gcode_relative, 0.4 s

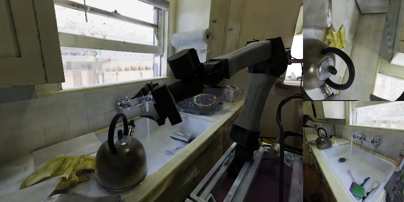R 266 302 271, 74 52 -43, 34 26 90, 60. Camera -77 617 408, 65 -72 -25, -74 -67 0

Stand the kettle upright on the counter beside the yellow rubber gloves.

G91 G1 X-5.0 Y-2.6 Z4.9 A-0.1 B-0.1 C-0.2 S59.6
